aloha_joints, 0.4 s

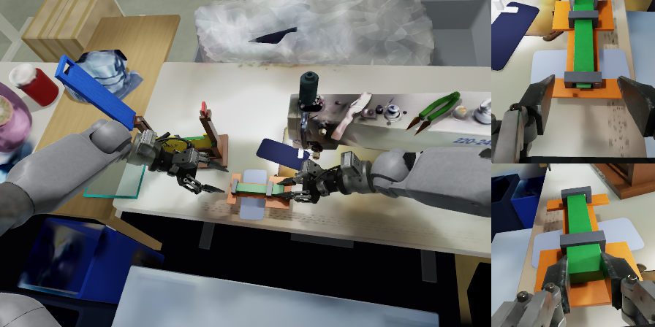R joints -144 -63 67 84 89 25 -29, 478 73 49, 3 89 -46, 100 -6 -5, 30. L joints 132 41 -63 -73 -75 -26 61, 488 215 90, -4 -77 -64, -100 5 0, 58. Camera 154 -2 870, 44 18 -88, 8 -98 -16
[2.310, 0.722, -1.101, -1.281, -1.302, -0.454, 1.070, 0.65, -2.515, -1.097, 1.163, 1.458, 1.556, 0.439, -0.499, 0.34]

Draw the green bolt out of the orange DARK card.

[2.328, 0.739, -1.104, -1.283, -1.300, -0.456, 1.042, 0.67, -2.514, -1.098, 1.167, 1.458, 1.507, 0.447, -0.465, 0.00]
